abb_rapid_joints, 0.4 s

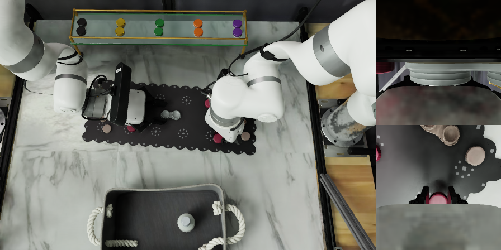R joints 5 2 -30 1 29 135, -31 -169 32, 0 -1 -100, -67 -74 1, 27. L joints 7 24 -36 185 57 -180, 40 3 24, -1 -94 -34, 100 -1 0, 47. Camera -340 -81 978, 34 1 -94, 1 -100 -1
T_ROB_R: MoveAbsJ [4.7,2.4,-30.0,0.6,29.2,135.3], vmax, fine, tool0;
T_ROB_R: g_MoveTo 27.2;
T_ROB_L: MoveAbsJ [6.6,23.8,-35.9,185.5,56.8,-180.3], vmax, fine, tool0;
T_ROB_L: g_MoveTo 46.7;

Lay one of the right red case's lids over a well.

T_ROB_R: MoveAbsJ [-2.0,12.1,-45.0,0.3,33.9,129.4], vmax, fine, tool0;
T_ROB_R: g_MoveTo 22.9;
T_ROB_L: g_MoveTo 45.9;
